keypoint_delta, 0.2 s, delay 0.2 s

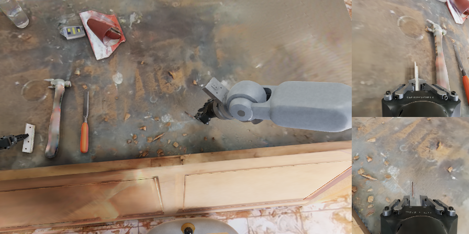R 71 923 381, -34 90 27, 61 0 79, 22. L -504 943 309, 33 78 54, 90 -43 7, 9. Camera 973, 0 93 37, 100 0 0

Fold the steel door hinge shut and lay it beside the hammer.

R500500500503500503497500496 L500501500549479502449525493
